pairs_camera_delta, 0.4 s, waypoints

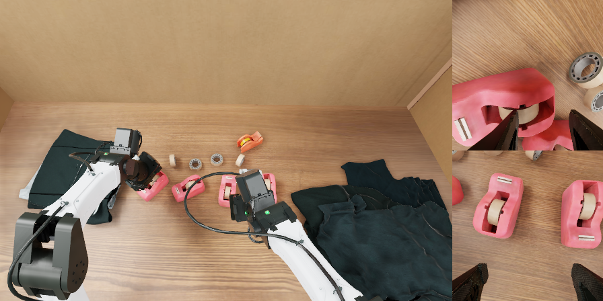R 63 144 805, -10 0 100, 99 -10 10, 72. L -228 74 899, 22 17 96, 64 -77 -1, 43. Camera 889, 2 -49 -87

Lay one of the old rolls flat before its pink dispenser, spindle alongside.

R: position x=-48 y=-59 z=+60 rotation rx=-24.1 ry=+4.6 rz=+11.0 grip=+1 | L: position x=+0 y=+2 z=+1 rotation rx=-0.4 ry=+0.0 rz=+0.1 grip=+1
